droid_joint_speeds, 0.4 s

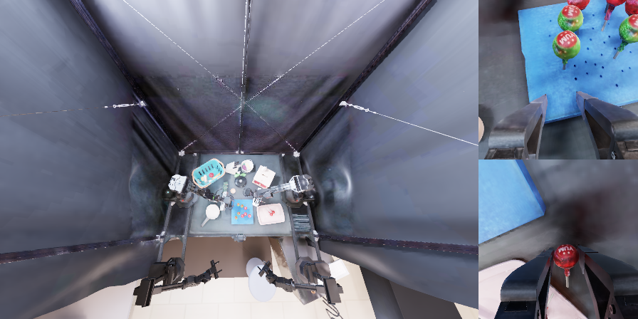R joints 5 9 30 2 55 28, -39 -156 21, -2 -9 -100, 92 -39 2, 22. L joints -10 10 55 -2 -30 1, -70 60 32, -13 -80 -58, -99 17 0, 31. Camera -252 44 1246, 44 -3 -90, 0 -100 3

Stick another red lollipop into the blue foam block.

[0.01, -0.37, 0.24, 0.05, -0.43, -0.17, 0.89, 0.00, 0.00, 0.00, 0.00, 0.00, 0.00, 0.51]
